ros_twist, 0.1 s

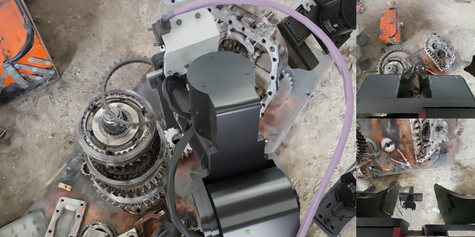R 281 -248 418, 48 2 -88, 3 -100 0, 87. L 347 48 586, 87 -33 -36, -35 -94 1, 7. Camera 152 217 1049, 28 -26 -92, -69 -73 0

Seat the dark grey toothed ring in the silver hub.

right_twist: {linear: {x: 0.000, y: 0.000, z: 0.000}, angular: {x: 0.00, y: 0.00, z: 0.00}}
right_gripper: {position: 0.087}
left_twist: {linear: {x: 0.078, y: 0.085, z: -0.070}, angular: {x: 0.07, y: 0.19, z: 0.20}}
left_gripper: {position: 0.000}
